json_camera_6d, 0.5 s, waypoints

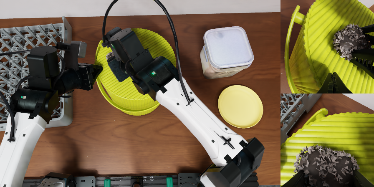R -66 -109 671, -41 -29 87, 80 -57 18, 44. L -126 -75 663, 60 -36 71, 79 14 -60, 0. Camera 885, 0 -32 -95
{"right": {"position": [-0.066, -0.109, 0.671], "rotation": [-0.441, -0.766, -0.467, 0.800, -0.572, 0.182], "gripper": 0.044}, "left": {"position": [-0.126, -0.075, 0.663], "rotation": [-0.113, -0.924, -0.365, 0.788, 0.140, -0.599], "gripper": 0.000}}

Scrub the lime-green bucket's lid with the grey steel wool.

{"right": {"position": [-0.068, -0.107, 0.674], "rotation": [-0.449, -0.772, -0.450, 0.793, -0.576, 0.197], "gripper": 0.038}, "left": {"position": [-0.126, -0.073, 0.670], "rotation": [-0.117, -0.931, -0.346, 0.795, 0.121, -0.595], "gripper": 0.000}}
